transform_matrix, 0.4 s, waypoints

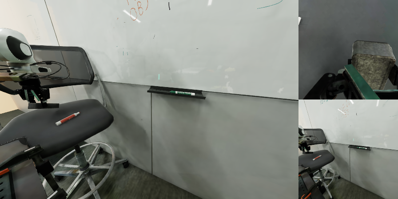R 277 456 83, -6 -1 -100, -62 78 3, 52. Camera 249 -316 302, 75 55 -38, 59 -81 -2
matrix: -0.781 -0.622 -0.056 0.277 -0.623 0.782 -0.009 0.456 0.049 0.028 -0.998 0.083; gripper: 0.052

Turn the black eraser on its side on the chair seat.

matrix: -0.838 -0.415 -0.355 0.291 -0.409 0.908 -0.095 0.451 0.362 0.066 -0.930 0.097; gripper: 0.012
